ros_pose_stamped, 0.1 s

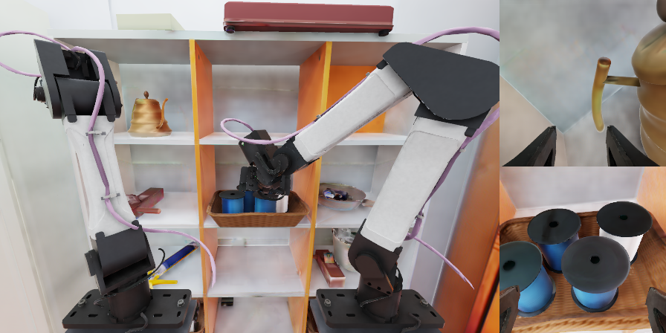R 305 -36 470, 90 -1 -44, -5 -99 -9, 89. L 452 481 717, 96 -27 -1, -22 -79 -57, 34. Camera -299 13 676, 97 -1 -24, -1 -100 1
right_pose: {position: {x: 0.3053, y: -0.0355, z: 0.4696}, orientation: {x: -0.847, y: 0.046, z: -0.529, w: 0.024}}
right_gripper: {position: 0.0891}
left_pose: {position: {x: 0.4516, y: 0.4805, z: 0.7170}, orientation: {x: -0.644, y: 0.304, z: -0.692, w: 0.120}}
left_gripper: {position: 0.0344}

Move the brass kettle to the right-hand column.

right_pose: {position: {x: 0.3053, y: -0.0356, z: 0.4696}, orientation: {x: -0.847, y: 0.046, z: -0.529, w: 0.024}}
right_gripper: {position: 0.0896}
left_pose: {position: {x: 0.4581, y: 0.4780, z: 0.7141}, orientation: {x: -0.641, y: 0.311, z: -0.692, w: 0.117}}
left_gripper: {position: 0.0343}
